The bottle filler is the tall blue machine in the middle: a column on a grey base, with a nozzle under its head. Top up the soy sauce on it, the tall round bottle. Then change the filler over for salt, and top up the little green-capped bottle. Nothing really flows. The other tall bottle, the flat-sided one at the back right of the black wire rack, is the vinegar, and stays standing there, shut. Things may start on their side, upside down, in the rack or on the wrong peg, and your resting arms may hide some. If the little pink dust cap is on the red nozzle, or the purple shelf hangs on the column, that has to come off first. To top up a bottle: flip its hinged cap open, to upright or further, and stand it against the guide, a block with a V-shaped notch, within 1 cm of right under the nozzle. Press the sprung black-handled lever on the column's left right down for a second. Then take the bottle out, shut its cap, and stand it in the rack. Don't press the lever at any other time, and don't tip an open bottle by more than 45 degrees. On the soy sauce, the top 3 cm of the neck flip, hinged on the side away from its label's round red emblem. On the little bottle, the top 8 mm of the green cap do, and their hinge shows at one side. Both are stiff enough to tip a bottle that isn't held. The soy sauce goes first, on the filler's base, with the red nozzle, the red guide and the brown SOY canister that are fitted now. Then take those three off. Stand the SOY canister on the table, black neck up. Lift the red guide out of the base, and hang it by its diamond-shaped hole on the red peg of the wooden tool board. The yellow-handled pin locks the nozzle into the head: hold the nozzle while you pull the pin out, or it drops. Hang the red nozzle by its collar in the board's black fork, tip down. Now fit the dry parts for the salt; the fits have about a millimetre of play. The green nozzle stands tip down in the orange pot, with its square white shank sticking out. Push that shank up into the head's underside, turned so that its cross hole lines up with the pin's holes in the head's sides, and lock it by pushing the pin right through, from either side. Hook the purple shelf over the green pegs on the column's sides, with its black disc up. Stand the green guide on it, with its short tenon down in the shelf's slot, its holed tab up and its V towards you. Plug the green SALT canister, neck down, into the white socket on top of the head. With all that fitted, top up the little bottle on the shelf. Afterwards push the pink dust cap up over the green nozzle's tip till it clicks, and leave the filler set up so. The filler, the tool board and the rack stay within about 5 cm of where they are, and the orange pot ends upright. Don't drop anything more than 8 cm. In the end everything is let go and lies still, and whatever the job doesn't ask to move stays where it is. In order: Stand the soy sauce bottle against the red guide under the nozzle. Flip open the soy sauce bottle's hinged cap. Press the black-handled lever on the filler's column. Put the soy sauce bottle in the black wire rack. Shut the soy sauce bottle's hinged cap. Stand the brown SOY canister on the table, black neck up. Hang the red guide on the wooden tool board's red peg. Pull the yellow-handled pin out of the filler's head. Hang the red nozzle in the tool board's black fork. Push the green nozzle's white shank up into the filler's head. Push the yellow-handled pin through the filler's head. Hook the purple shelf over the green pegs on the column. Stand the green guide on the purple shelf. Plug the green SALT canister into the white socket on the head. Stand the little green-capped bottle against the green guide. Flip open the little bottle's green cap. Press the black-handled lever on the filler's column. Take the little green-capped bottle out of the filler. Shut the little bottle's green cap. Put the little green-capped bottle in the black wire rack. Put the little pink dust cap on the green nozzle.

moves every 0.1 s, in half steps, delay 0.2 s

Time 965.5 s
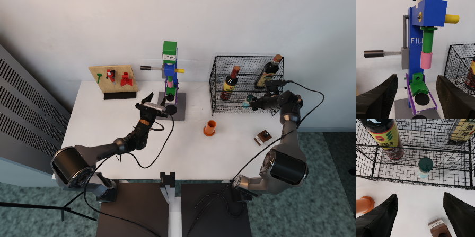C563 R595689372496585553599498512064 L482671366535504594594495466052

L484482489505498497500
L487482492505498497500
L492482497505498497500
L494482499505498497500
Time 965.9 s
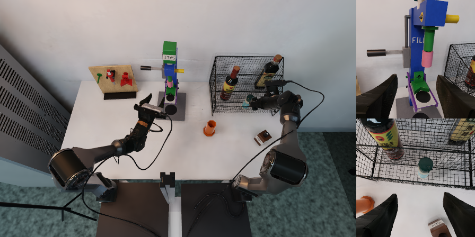C563 R595689372496585553599498512064 L480671365535504594594495466052

L494482499505498497500
L494482499505498497500
L494486499
L496490499
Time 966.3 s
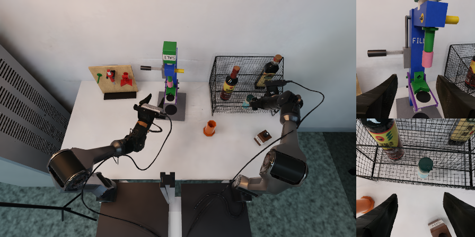C563 R595689372496585553599498512064 L480671364535503594594495466052

L496494499
hold
hold
hold
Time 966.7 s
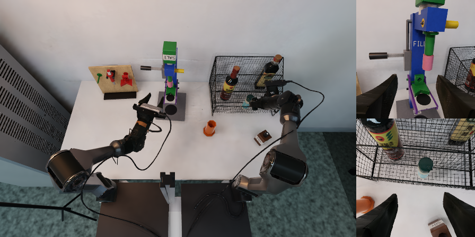C563 R595689372496585553599498512064 L480669364534501594594494466052

hold
hold
hold
hold
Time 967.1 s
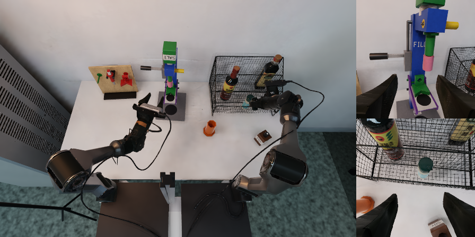C563 R595689372496585553599498512064 L480669364534501594594494466052

hold
hold
hold
hold
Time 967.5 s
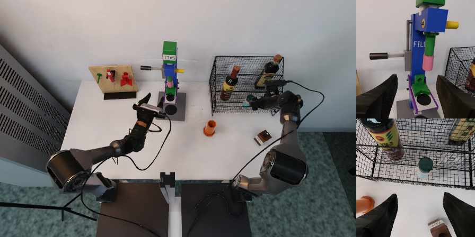C563 R595689372496585553599497512064 L480669364534501594594495466052

hold
hold
hold
hold
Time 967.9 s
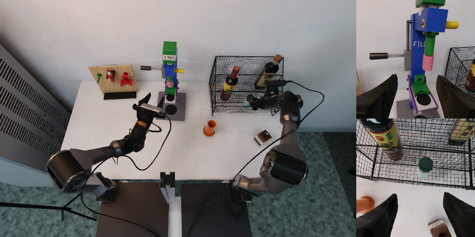C563 R595689372496585553599497512064 L480669364534501594594495466052

done
